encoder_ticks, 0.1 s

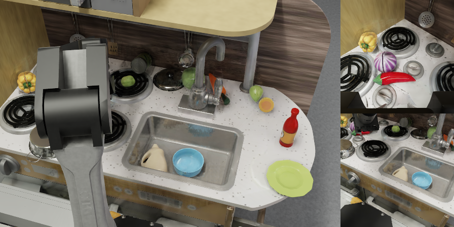R joints 22 106 59 7 -21 -15, 405 220 118, 53 61 -59, 74 -67 -3, 35. Camera -256 -192 829, 68 20 -71, 28 -96 0
2299,3251,2718,2131,1804,1877,35

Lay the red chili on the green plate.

2324,3252,2740,2130,1919,2141,36
